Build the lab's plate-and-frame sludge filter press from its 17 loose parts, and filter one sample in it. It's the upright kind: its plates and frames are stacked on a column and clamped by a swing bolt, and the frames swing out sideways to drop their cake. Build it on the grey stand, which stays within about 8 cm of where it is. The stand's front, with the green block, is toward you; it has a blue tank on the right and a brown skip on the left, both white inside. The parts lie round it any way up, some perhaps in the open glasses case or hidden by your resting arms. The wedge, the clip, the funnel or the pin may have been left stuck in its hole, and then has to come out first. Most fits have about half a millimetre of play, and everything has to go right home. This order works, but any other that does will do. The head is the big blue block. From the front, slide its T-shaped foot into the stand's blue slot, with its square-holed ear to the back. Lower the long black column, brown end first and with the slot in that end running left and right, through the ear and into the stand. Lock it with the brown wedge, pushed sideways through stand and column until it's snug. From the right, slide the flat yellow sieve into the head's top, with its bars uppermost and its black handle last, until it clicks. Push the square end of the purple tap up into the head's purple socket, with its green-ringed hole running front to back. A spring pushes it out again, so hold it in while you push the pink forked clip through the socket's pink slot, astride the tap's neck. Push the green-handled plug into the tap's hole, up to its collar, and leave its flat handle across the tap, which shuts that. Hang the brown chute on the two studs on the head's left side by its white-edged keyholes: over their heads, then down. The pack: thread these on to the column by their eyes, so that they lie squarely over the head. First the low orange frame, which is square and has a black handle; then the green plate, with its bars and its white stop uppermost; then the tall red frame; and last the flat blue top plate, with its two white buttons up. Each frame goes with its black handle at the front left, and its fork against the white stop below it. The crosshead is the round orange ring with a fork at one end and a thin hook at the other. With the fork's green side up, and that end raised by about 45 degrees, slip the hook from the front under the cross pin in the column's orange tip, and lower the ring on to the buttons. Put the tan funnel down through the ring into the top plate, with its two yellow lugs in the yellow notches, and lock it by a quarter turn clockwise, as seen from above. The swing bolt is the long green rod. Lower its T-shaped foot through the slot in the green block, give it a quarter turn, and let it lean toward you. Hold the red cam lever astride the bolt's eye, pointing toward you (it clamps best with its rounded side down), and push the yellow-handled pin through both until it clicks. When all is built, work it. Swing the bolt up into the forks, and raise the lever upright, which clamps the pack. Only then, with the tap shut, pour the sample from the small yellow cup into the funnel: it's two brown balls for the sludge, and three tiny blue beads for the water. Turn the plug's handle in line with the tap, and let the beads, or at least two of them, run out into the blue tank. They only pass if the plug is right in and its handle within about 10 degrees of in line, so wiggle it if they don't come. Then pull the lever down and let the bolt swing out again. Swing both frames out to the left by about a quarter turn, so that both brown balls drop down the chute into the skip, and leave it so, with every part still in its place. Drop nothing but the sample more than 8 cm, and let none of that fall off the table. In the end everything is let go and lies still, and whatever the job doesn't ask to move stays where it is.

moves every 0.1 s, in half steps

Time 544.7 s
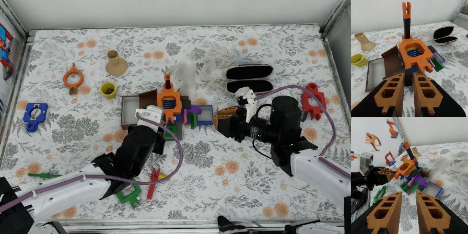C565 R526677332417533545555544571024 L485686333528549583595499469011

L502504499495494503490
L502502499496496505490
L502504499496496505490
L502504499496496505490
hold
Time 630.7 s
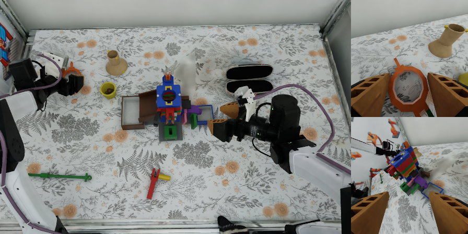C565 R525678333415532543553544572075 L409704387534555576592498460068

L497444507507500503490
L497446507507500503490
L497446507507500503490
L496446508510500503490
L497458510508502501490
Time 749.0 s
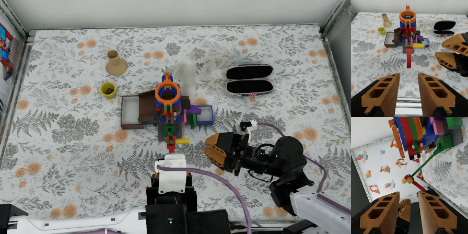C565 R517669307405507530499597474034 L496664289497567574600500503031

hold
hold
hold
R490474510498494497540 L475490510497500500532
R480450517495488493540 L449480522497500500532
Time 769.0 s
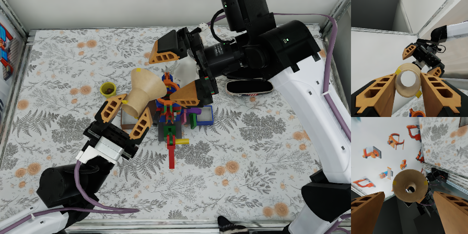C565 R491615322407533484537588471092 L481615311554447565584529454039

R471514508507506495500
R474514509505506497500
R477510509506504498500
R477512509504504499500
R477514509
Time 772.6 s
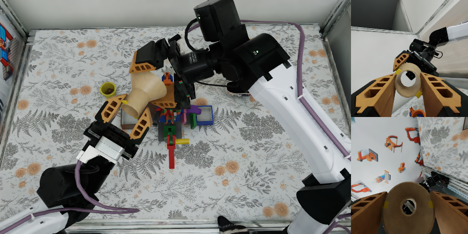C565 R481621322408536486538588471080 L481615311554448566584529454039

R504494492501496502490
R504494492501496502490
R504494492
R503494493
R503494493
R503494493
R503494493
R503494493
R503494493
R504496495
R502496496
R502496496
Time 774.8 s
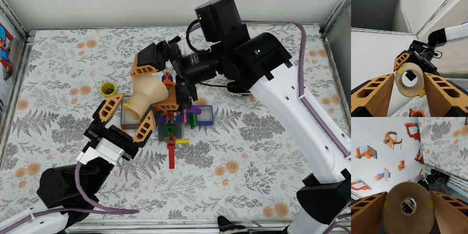C565 R481620321408535483538588471080 L481615311555447565583530454051

R497498510 L500502500
R497498510 L498504497
R497500507 L493508493
R499500506 L488514487
L481520477
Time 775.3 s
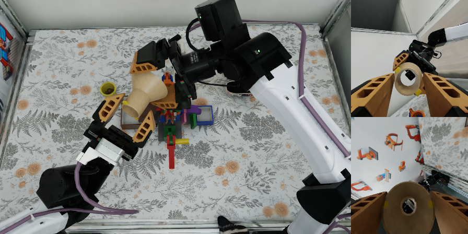C565 R481620322407535484538588471080 L481615310555447565583530453051

L476526473
L476524473
L479524478
L483522480
L484522482
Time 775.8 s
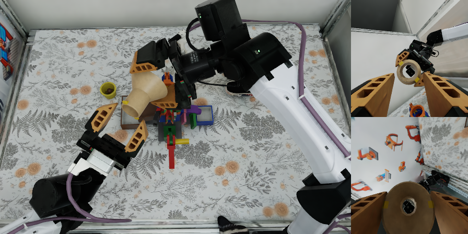C565 R481620322407535485538588471080 L477618307555447565583530453051

L486522483
L486524483
L488522484
L491518487
L493514490
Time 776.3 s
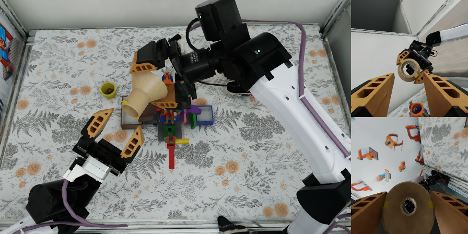C565 R481620322407535485538588471080 L476619305555446564583529453051

L497516495
L497516495
L497516495
L497516495
L495512496
L495504496
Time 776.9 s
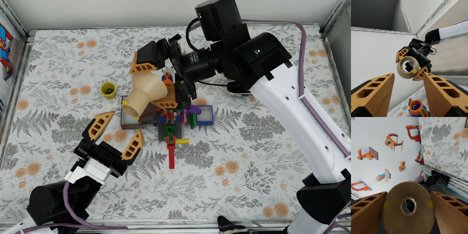C565 R481620322407535485538588472080 L475621304555448565583529453051

L496500498
hold
hold
hold
hold
R502508506514494500490 L494522512486506500500
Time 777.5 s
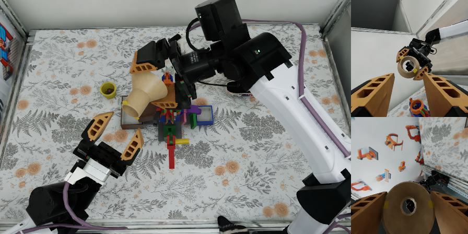C565 R481620322407535485538589473080 L475621304555448565584530454051

R502516513529488499490 L489546525471510501500
R504524519540484501490 L487570537455514503500
R506532525543482499490 L494588543445520505500
R507542527542480497490 L504604544440526509500
R504544527544478496490 L509612543437530508500
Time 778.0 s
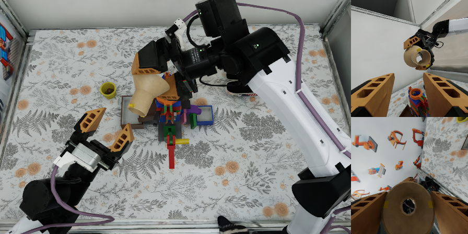C565 R482622325408536485537593501080 L469629311555461574583518448051

R506542523544478496490 L509616540434532508500
R508542521545478497490 L510612535436532507500
R508542521545478497490 L510608532435532505500
R507542524545478497490 L509606530434532503500
R506542525546478496490 L508598531435532502500
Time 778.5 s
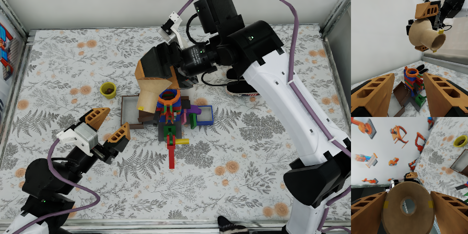C565 R482626329410540484533588535080 L465648319563489577578500437051

R507544524545478495490 L505590531438532500500
R509544523544480496490 L505574528442530497500
R509544523544480496490 L506568525443530496500
R509546523544480496490 L503560522447530494500
R509548526544478496490 L500562524445530495500
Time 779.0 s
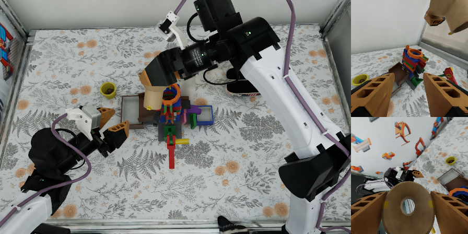C565 R484630333411543486526574562080 L463664326570515570572480433051

R507548527543478494490 L499568523445528495500
R507548527543478494490 L499568523445528495500
R507546524544480496490 L503544508459524495500
R509544523544478496490 L506520498475518496500
R509546523544478496490 L509500489488514494500
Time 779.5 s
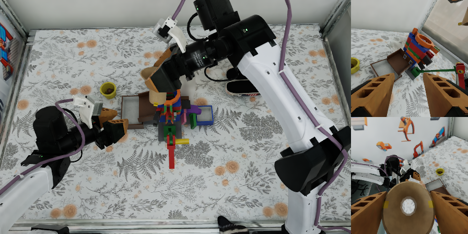C565 R484634337412547488516551585080 L461676331575532558566460436051

R509550526544478496490 L507494493494512495500
R508554529544480496490 L507492495495510493500
R507556530542480497490 L505492497495510496500
R505558531544480496490 L504492499495508496500
R503552532545480497490 L502496499496504498500
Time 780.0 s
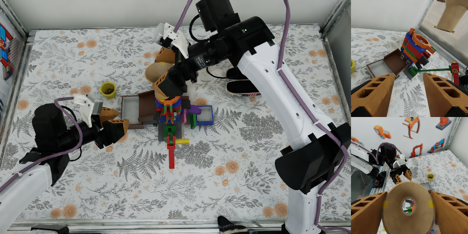C565 R486640341414550492502520598080 L462675331578532553562458434051

R501544526532484497490
R500544524528486497490 L500506497
R502544523523488498490 L500504500
R502546523523488498490 L498504501
R501548519512492496490
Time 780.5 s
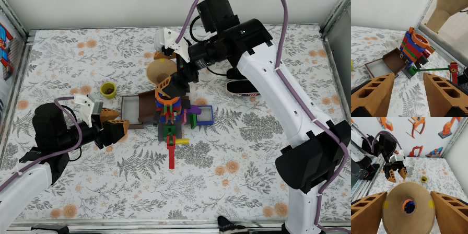C565 R487643344414551494493500600080 L463675330579532552561457434051

R499546516506496498490
R498548511
R500544510
R500528507
R500516507
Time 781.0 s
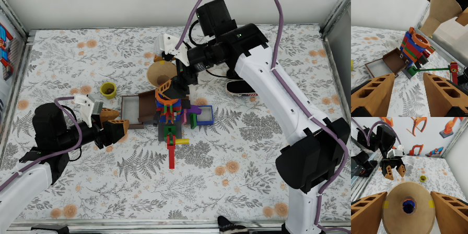C565 R486647345414551495491496600080 L463675330579532552561457434051

R502516506
R502518503
R502518503495502496490
R502518503495500496490
R501516502
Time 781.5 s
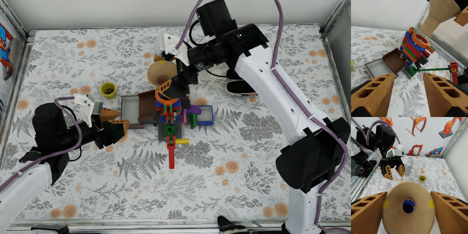C565 R487647345414551495492496600080 L463675330579532552561457434051

R501514502
R500512500
R500508497
hold
R502498496
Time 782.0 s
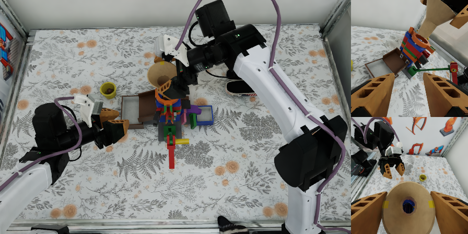C565 R487649346415552494492498600080 L463675330579532552562457434051

hold
hold
R500496500
R498494501
R498494501
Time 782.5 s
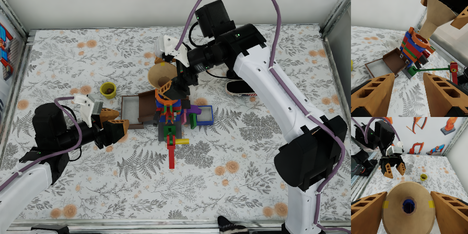C565 R487649345415552493491499600080 L463675330579532552562457434051

hold
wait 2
R504502502500502503490
R510504503
R513506505498504504490
R518506504496504505490
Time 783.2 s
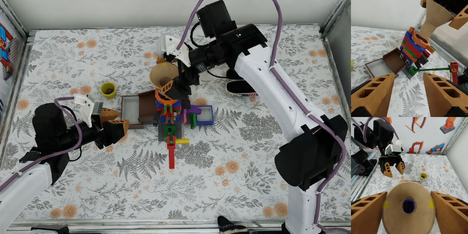C565 R488651346415553494493500600080 L463675330579532552562457434051

R511502502499502506490
R503492498502500506490
R497488495503498508490
R497490495503498508490
R497490495503498508490
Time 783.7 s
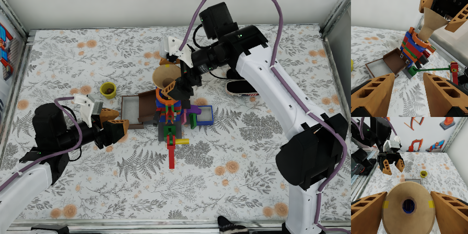C565 R490653347416554494494502600080 L462675330579532553562457434051

R497488495503498508490
R497486495505498507490
R497486495506498508490
R497484495505498507490
R499478496505500507490
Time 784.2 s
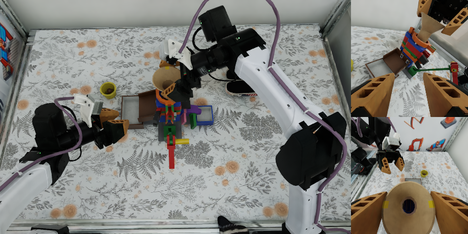C565 R489655347416553493494502600080 L462675330579532553562457434051

R499470496505500507490
R499474496505500507490
R499482496
R500496497
R502506499
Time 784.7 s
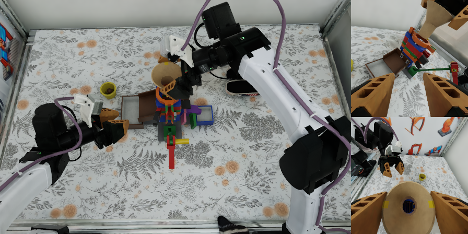C565 R489650346413550495493498600080 L462675330579532553562457434051

R502512499
R502510499
R502510499
R502508499
R500508500
R500506500
R500506500
R500506500
R502508499
R500512497
R500514497
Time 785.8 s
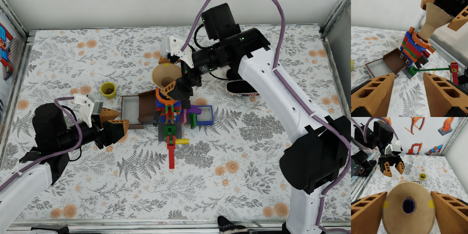C565 R489651346414550495493499600080 L462675330579532553562457434051

R500514497496498498490
R500508500
R498508501
R498514501
R498518501
R498522501
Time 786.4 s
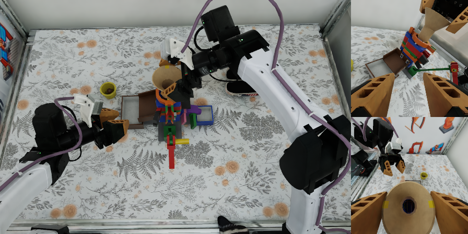C565 R489653346414551494493501600080 L462675330579532553562457434051

R498524501
R497516502
R497510502
R497506502
R497504502
R497504502
R497504502
R497504502
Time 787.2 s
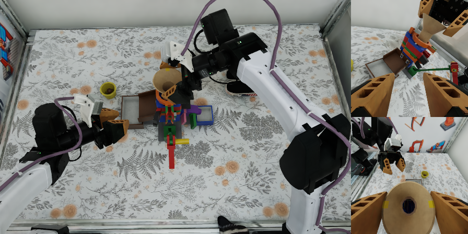C565 R490655346414551493494502600080 L462675330579532553562457434051

R497504502
R497502502
R497500502
hold
hold
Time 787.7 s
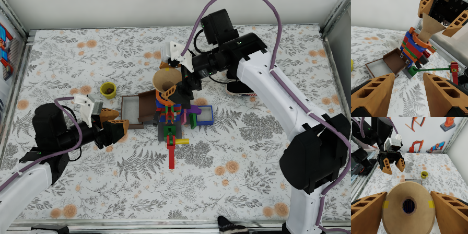C565 R489655346414551493493501600080 L462675330579532553562457434051

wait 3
R498504501
R497506502
R497506502
R497508502
R500510503
R500514503
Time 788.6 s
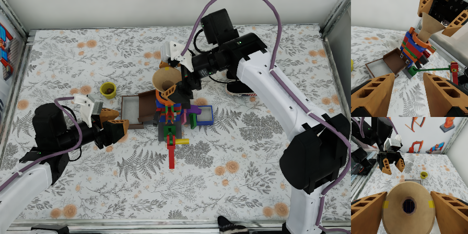C565 R489655346414551494493500600080 L462675330579532553562457434051

R498516501
R498520501
R498520501
R500518503
R500518500
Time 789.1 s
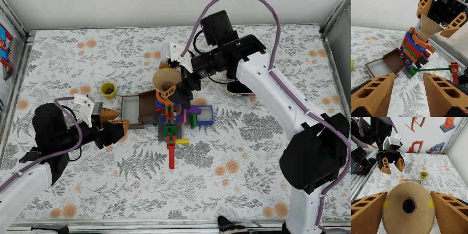C565 R489656346414550494493500600080 L462675330579532553562457434051

R500520500
R500522500
R503520500
R504520502497502495490
R506522501497502495490
R504522499497502495490
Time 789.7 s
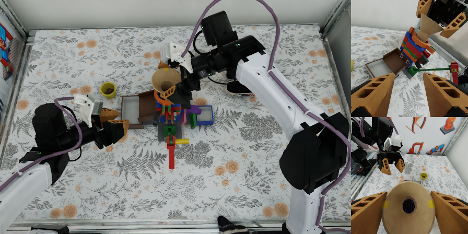C565 R488656346413548493492499600080 L462675330579532553562457434051

R504520499497502495490
R504520499495502493490
R507520500494502492490
R506520498494502492490
R506520498494502492490
R504518499495502493490
R504518499495502493490
R504518499495502493490
R504516499495502493490
R504516499495502493490
R504516499494502495490
R504516499494502495490
R504516499494502495490
R503516498495502493490
R503516498495502493490
R504512499494502495490
R504508499494504495490
R504504499494504495490
R503502498494504495490
R504502499494504495490
R503502498494504495490
R506502498494504495490
R506502498494504495490
R506502498494504495490
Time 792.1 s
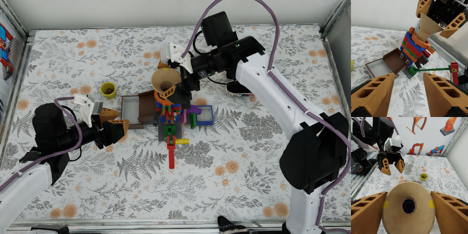C565 R488656346412548493491498600080 L462675330579532553562457434051

R505502497495504496490
R505502497495504496490
R505502497495504496490
R505502497495504496490
R505502497495504496490
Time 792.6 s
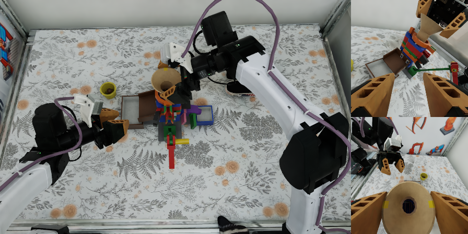C565 R488656346413548493492498600080 L462675330579532553562457434051

R505502497
R505502497
R505502497
R505502497
R505502497
R505502497
R505502497
R504502495
R504502495
R504502495
R507502495
R508502494
R508502494
R509502491
R509502491497504495490
R509502491497502495490
R510504490497502495490
R510504490
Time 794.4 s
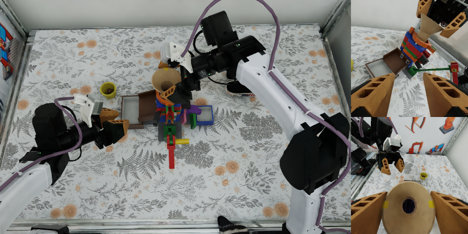C565 R489656347413549494493499600080 L462675330579532553562457434051

R509506491
R509506491
R509508491
R506508491
R507508493
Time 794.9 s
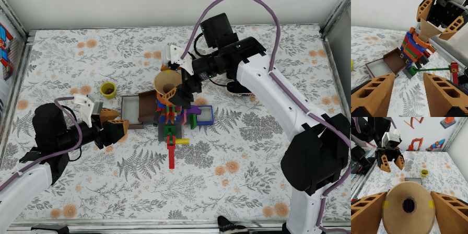C565 R490658346415552495494501600080 L462675330579532553562457434051

R502494496
R501494494
R501492494
R501494494
R502494496
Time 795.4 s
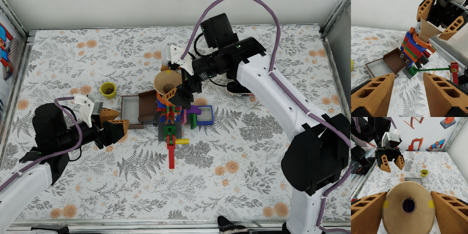C565 R490658346415552495494501600080 L462675330579532553562457434051

R502494496
R502494496
R502494496
R502494496
R502494496
R502496496
R502494496
R502494496
R500494497
R499500498500502500490
R496504501500504497490
R494506502500510497490
R495504503500516497490
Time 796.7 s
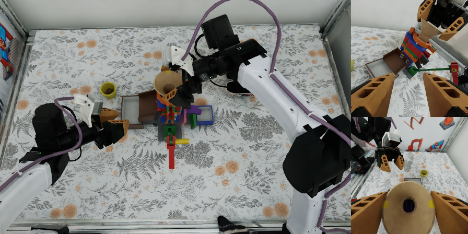C565 R490658346414551496495499600080 L462675330579532553562457434051

R496504505498528497490
R497504510496540498490
R498504511495550496490
R500504514493556497490
R500504514493558497490
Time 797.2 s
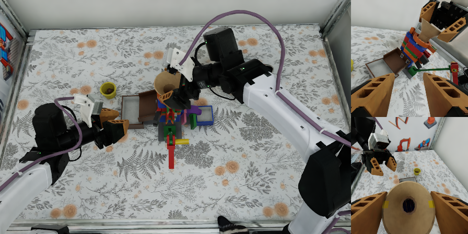C565 R490658346415551515515497599080 L462675330579532553562457434051

R500504514492558499490
R503504515492558499490
R503504515493558500490
R505504514493558500490
R505504511494558502490
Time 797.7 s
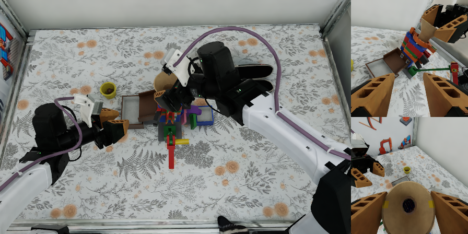C565 R490658348427552543550499587080 L462675330579532553562457434051

R505504511496558501490
R507504510496558501490
R507504510496556501490
R509504509497556502490
R509504509498556501490
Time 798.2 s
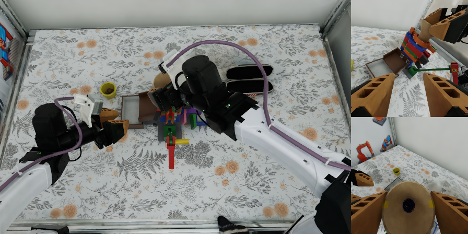C565 R491658349445553564576499565080 L462675330579532553562457434051

R510504507498556501490
R510502507498556501490
R509502506498556501490
R509502506497558500490
R509504506497558500490
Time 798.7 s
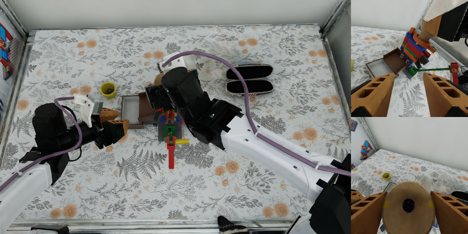C565 R493658350466553578592500540080 L462675330579532553562457434051

R509504506499556498490
R508502504499556498490
R507502503499548498490
R507502503499542498490
R506502501500532500490
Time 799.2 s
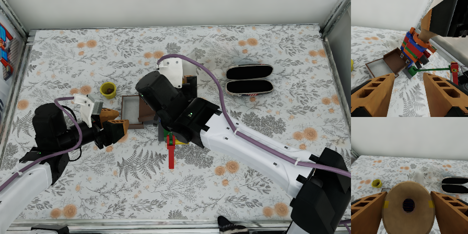C565 R494658350493554584600500508080 L462675330579532553562457434051

R503504500502524499490
R501502502500516497490
R498502501500510497490
R498504501499508496490
R498504501501506494490
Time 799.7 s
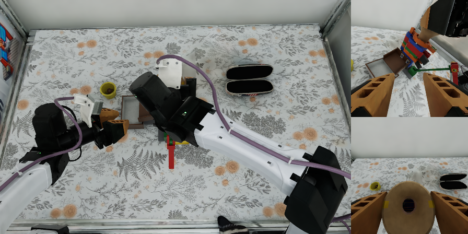C565 R494658350498554584600502502080 L462675330579532553562457434051

R498502501501504494490
hold
hold
hold
hold
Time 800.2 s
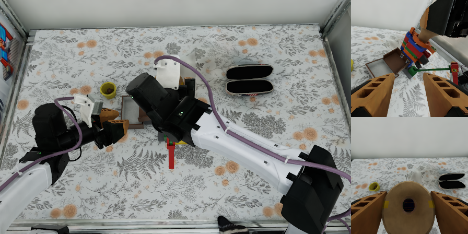C565 R494658350500553585600500499080 L462675330579532553562457434051

hold
hold
hold
R500502500499500498514
R500502500500500500514
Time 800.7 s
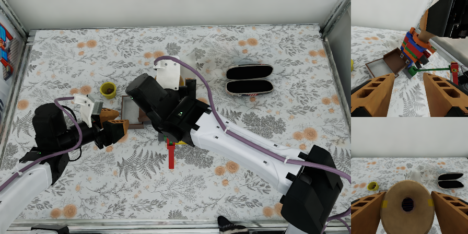C565 R495661349503556583600495499087 L462675330579532553562457434051

R496498501501500502510
R481470511509498516500
R476450507513498522500
R474444501515498524500
R475436489515498524500
